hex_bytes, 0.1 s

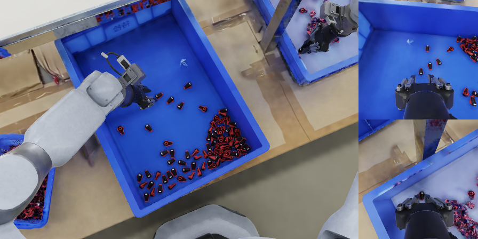R 411 1107 533, -29 96 4, 13 0 99, 16. L -83 1078 364, 35 90 27, 61 0 -80, 36. Camera 1132, 0 97 26, 100 0 0

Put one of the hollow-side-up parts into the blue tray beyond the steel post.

7E78037F28007F8806FFF800800800800800800972
